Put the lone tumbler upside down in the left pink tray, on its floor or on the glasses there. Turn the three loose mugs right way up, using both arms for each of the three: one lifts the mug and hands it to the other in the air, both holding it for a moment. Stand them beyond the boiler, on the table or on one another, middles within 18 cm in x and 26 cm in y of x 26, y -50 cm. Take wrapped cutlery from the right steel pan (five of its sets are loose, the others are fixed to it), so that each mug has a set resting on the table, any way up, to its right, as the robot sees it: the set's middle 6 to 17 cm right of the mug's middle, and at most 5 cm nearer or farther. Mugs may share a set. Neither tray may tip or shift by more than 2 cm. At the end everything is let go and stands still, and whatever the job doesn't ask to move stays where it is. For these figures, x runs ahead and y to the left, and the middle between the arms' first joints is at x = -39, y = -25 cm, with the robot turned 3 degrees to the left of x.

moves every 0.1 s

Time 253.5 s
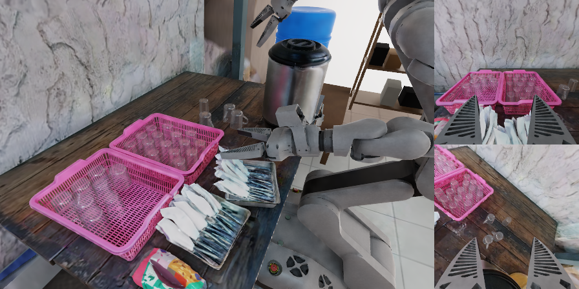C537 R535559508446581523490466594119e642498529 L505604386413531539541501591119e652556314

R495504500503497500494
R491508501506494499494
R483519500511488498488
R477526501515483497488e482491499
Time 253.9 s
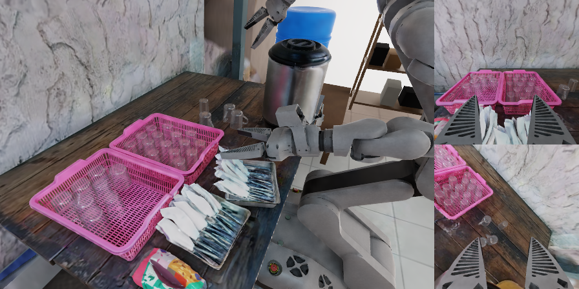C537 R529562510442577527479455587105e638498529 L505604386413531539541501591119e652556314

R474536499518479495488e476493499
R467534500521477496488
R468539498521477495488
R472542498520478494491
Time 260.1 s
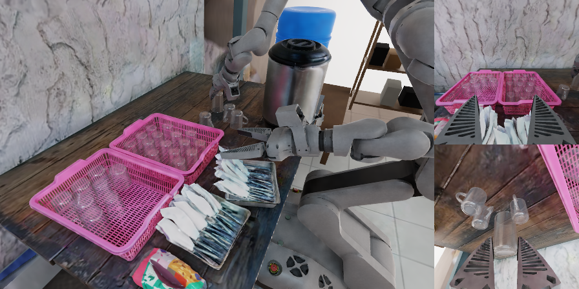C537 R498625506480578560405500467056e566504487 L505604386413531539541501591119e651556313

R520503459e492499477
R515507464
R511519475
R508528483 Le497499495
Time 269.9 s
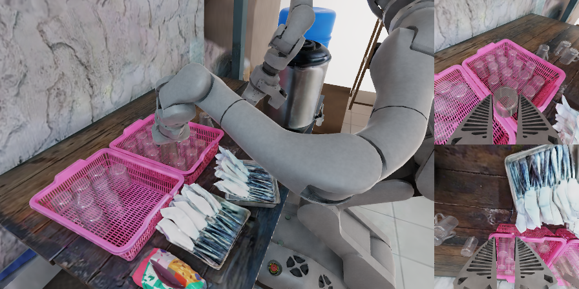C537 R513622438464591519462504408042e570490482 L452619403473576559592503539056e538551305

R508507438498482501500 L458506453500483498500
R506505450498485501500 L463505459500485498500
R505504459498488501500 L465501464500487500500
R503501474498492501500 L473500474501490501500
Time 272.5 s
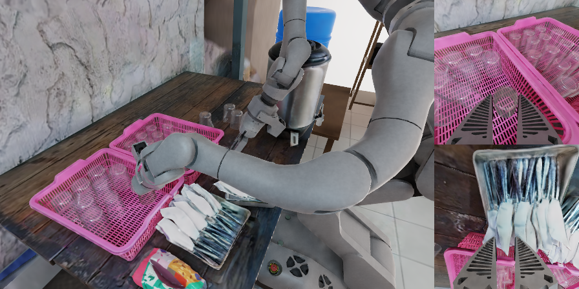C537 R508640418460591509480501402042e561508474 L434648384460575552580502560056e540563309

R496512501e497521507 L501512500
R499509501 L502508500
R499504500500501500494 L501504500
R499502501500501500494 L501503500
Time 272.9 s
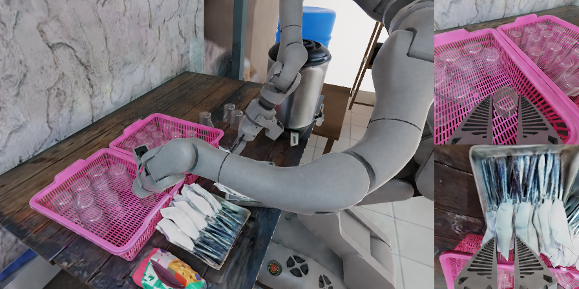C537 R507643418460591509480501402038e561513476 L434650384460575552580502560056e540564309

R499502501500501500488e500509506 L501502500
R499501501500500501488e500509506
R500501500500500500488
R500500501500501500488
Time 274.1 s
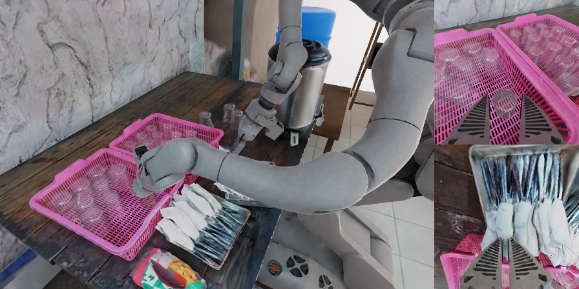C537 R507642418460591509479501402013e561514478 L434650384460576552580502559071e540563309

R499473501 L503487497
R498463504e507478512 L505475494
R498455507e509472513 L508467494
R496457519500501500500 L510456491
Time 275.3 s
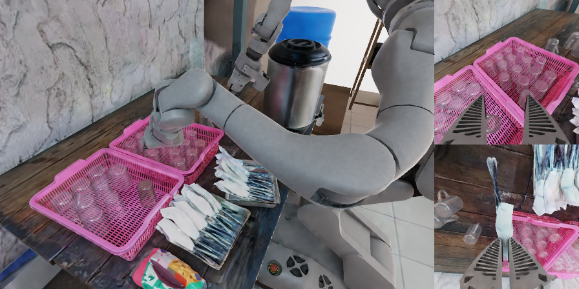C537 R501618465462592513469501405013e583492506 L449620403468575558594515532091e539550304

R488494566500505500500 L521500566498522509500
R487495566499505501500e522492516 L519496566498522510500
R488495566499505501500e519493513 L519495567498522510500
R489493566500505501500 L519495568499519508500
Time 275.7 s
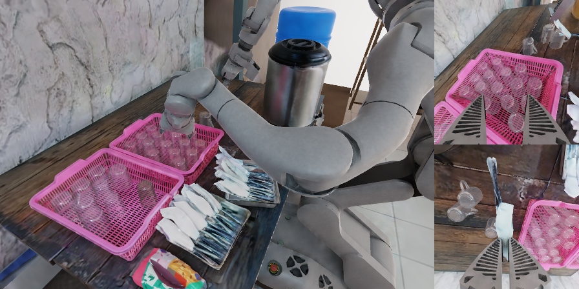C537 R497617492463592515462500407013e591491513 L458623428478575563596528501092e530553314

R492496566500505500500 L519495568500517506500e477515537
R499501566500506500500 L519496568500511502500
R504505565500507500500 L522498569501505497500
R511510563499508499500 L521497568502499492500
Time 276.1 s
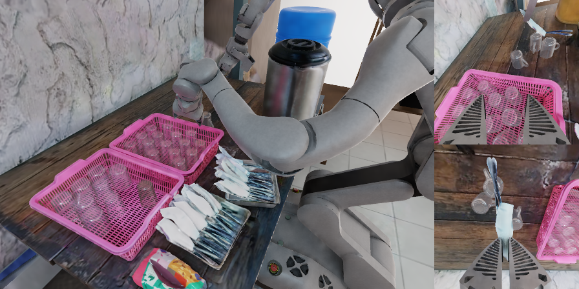C537 R497618519465592519454500411013e597494519 L467624455486575565595527488092e521559332

R514512563499508499500e514509512 L521498567502495489500
R516513564500508499500e514511512 L521499568501494489500
R516512564500508499500 L521500568501493488500
R518514564499509499500 L519505564501494489500
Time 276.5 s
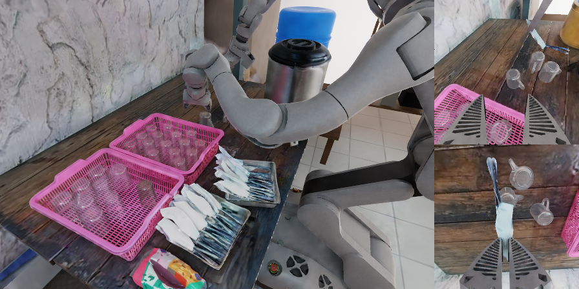C537 R503622545468592522444501417013e602499523 L474626480493576565599512498092e517562355

R518514564499509499500 L520513560501495490500
R518515564500509499500 L517519548501496492500
R519515564500509499500e507530511 L515523538501497494500
R520516563499508499500e504534509 L510521524501499496500
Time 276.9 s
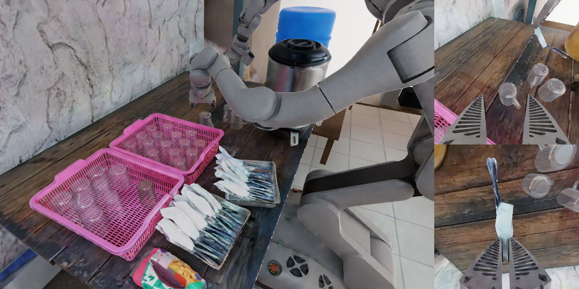C537 R509627571471592526435500424013e604508527 L479634497496576565600503503092e519564372

R522519563499509499500 L507518514
R518519553500507499500 L503511506
R514518543500506499500 L503505502
R510515528499504499500 L502502500
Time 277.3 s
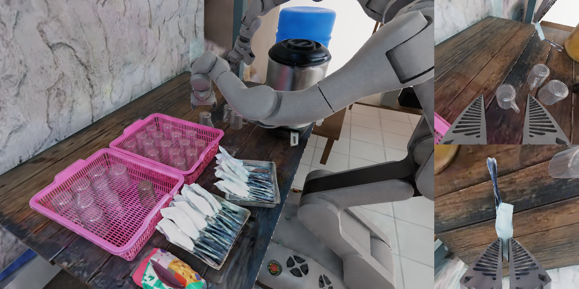C537 R515633592474592528427500431013e601520528 L480637500497576565600501503092e520564375

R506512516 L501501500
R503508505
R502504500
hold
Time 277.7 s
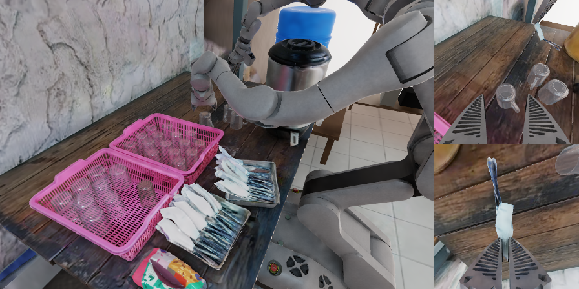C537 R517635595475593528427500432013e600525527 L480638500497576565600501503092e520564375

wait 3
R499504499 L500504503
R499507499 L500509505
R500515500 L500516509
R499521501 L500522512
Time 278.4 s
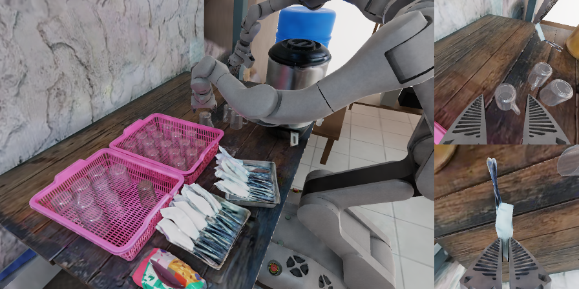C537 R517639594475593527427500432013e599528526 L480643502497576565600501503092e521564378

R500527501 L500526515
R500529500 L499528516
R500528499 L498524513
R500525499 L499518510
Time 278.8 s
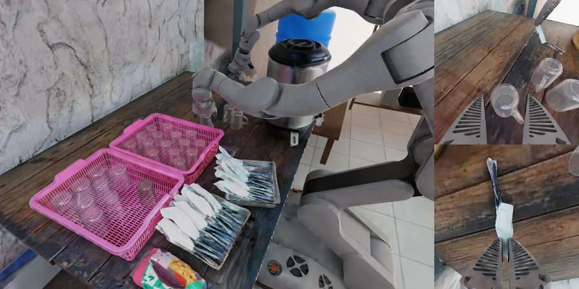C537 R517650594475593527427500432013e597536525 L481653508498576565600500503092e523563386

R500519500 L498511506499500501494
R500515499 L498506503499500501494
R501511498500501499540 L498502502500500501488
R501507498500500499540 L498501500500500501488
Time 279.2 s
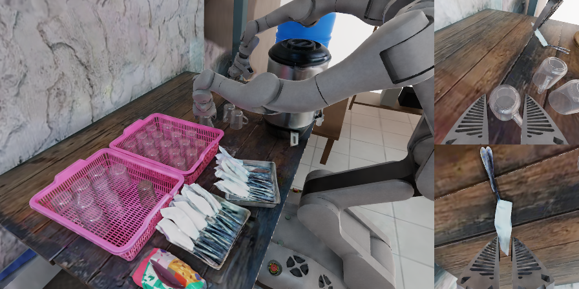C537 R516655594475593528427501432037e596541523 L480655510497576565600501503078e524562389

R501499498500500500540 L499501499499500501488
R502493498500500500540 L499501499499500501488
R502476501500500500540e511472511 L499501498500501501488
R503466500501500500528 L499501498500500501494
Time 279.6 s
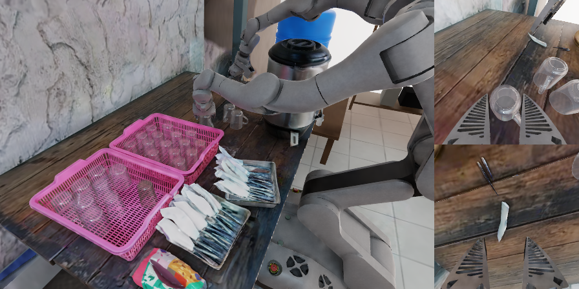C537 R518651592476593527427501431094e598534525 L480655510497576565600502503072e524562389

R499452494501497501513 L500501498499500500494
R496442490501493502500 L499501499499500500494
R491442489500490502500 L499501499500500500504
R489448489500489502500e514471503
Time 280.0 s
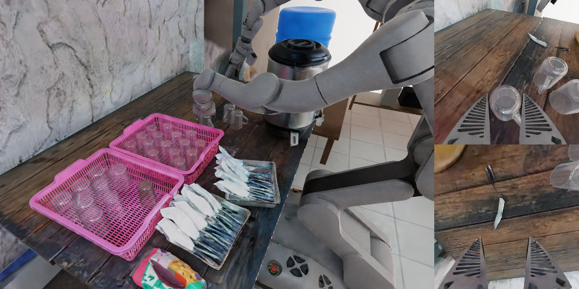C537 R516631588472593525436501423101e604518528 L480655510497576565600502503072e524562389

R493463491500491501500e511483502
R495475492500494501500
R498488496500497501500
R499495499
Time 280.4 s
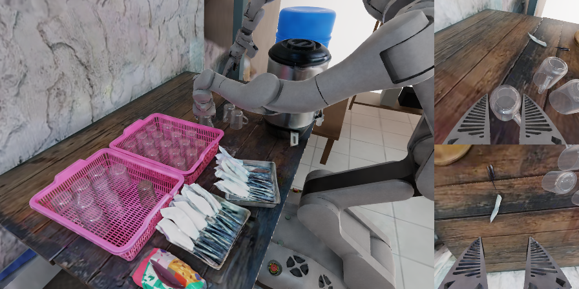C537 R514623584470593522442501418101e606513529 L480655510497576565600502503072e524562389

R501498501
R500498502
R500499503
R500499503
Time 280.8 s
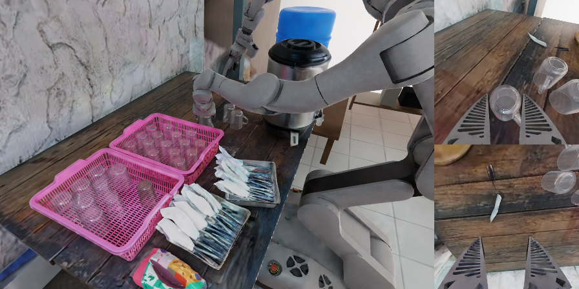C537 R514623585469592522442500419101e606513529 L480655510497576565600502503072e524562389

hold
hold
R499496496498501500500 L500495499
R497492491496502501500 L500489499
R494485479491504503500 L500476500501500498500
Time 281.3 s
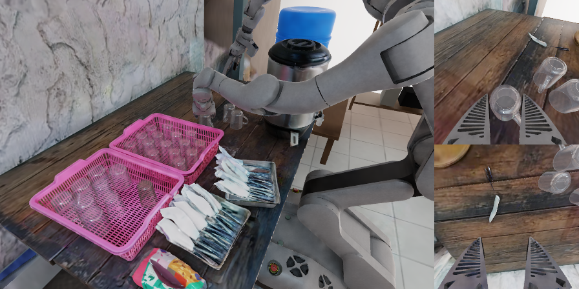C537 R513621582469593519440496420101e606513529 L480653508497576565600501503072e523562387

R491477471487506504500 L501466501502500497500
R490470467484508505500 L499455501506498493500
R489466463482509506500 L500448500510497488500
R489465461481509506500 L499449494515496482500
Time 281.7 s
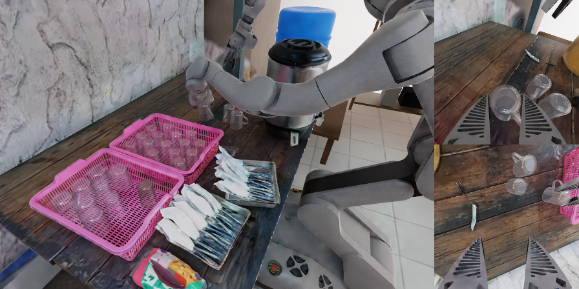C537 R509610567462593500433473431101e607511529 L479636508504569572599488506072e520561381

R489465461481509505500 L499451491519495477500
R489465461482509505500 L498454489520495475500
R488465461482509506500 L498454489521495474500
R489466460481509506500 L498453489522494473500
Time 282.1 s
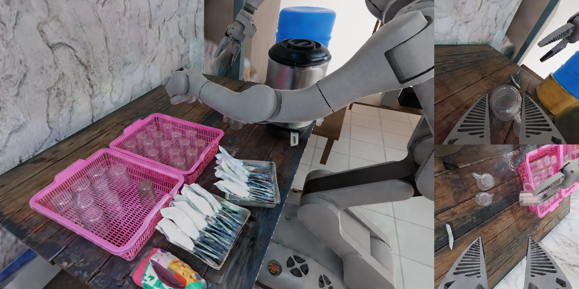C537 R503596550453587481428451452101e611509530 L478617503518541589587451505072e519564371

R491467461481509505500 L498454489521494473500
R490466462482509506500 L498454490521494473500
R489465462482509506500 L498452490522494473500
R488463461481510506500 L500453490522495472500
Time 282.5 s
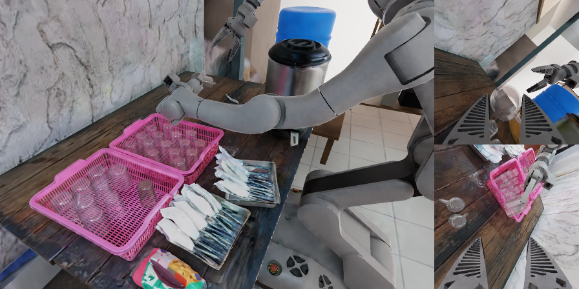C537 R499583533443575466427435478101e620507531 L475598498517505598562422493072e521569366

R488464461481510506500 L500453490522495472500
R489464460481509506500 L500452490522495473500
R489463460481509506500 L500453489522495473500
R490467465484508506500e526510502 L501459491519496476500
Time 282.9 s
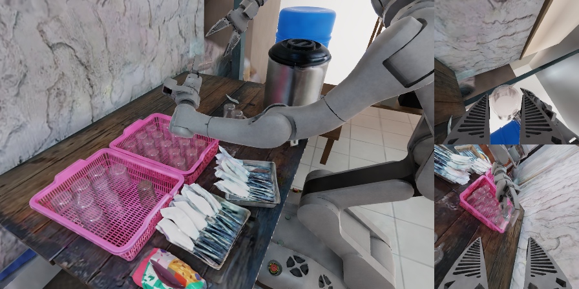C537 R494569517432560457432427506101e630506531 L473579493504471596531409471072e529580365

R491470469486507505500e522514502 L503465493517497479500
R495480479489505503500 L504473496513498485500
R496485485492503503500 L505480498509499490500
R497490492496502502500 L503487499505499495500
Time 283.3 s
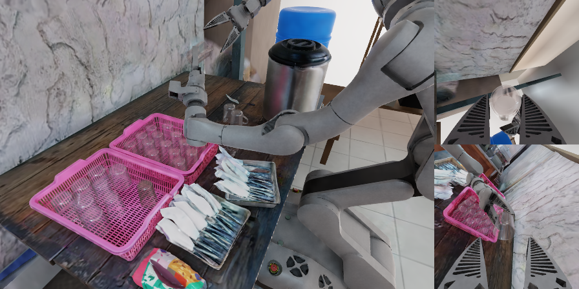C537 R491562509427550454436426520101e636509532 L474571491493458591515410459072e539589367

R499495497 L502491499503500498500
R499497499 L501493499
L500492499
L500491499
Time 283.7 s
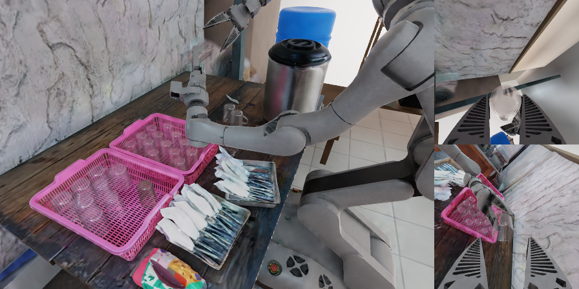C537 R491562509427550454436426521101e636509532 L474571491493458590513410459072e540590367

L500491499
L500494499
L500496499
L500497500
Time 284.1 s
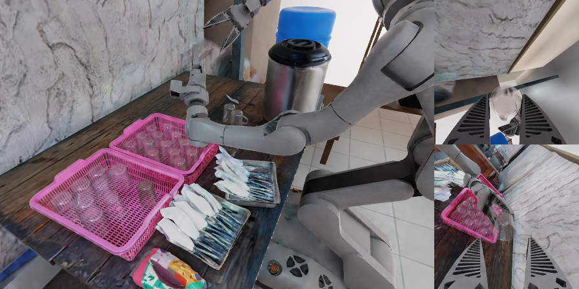C537 R491562509427550454436426521101e636509532 L474570491493456590513410457072e540590367

hold
hold
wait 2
R497502497
R494504494
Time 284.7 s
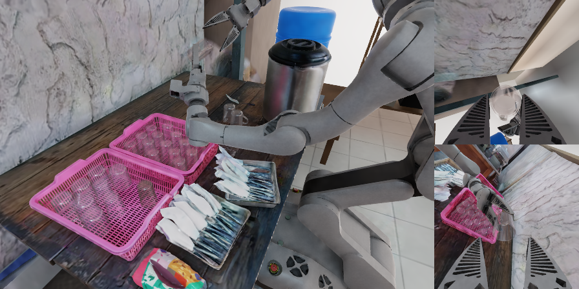C537 R490561508426550454437425521101e635509532 L474570491493456590513411457072e540590367

R487509487
R483513483
R481517480
R479518478
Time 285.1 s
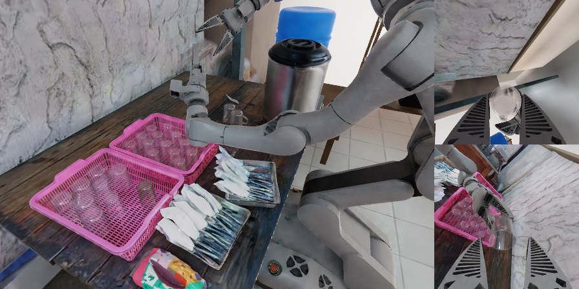C537 R482565502426549454437425521101e629508532 L474570491493456590513411457072e540590367

R483516481
R487514485
R492509491500499499494
R496507495500500500494
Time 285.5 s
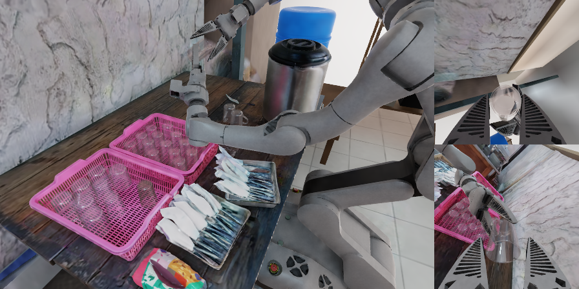C537 R478568497426549454437425521097e623507531 L474570491493456590513411457072e540590367

R498504498500500500488
R500504499500500499488
R500502500500500500488
R499500500500500500488
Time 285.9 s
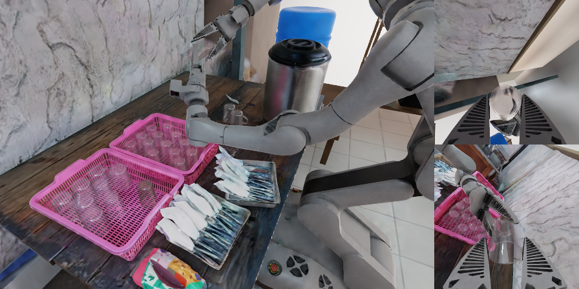C537 R478569496427550454436426521082e623507531 L474569491493456589513411457072e540590367

R499500500500500500488
R499500500500500500494
R500500500500500500494
R500500500500500500494
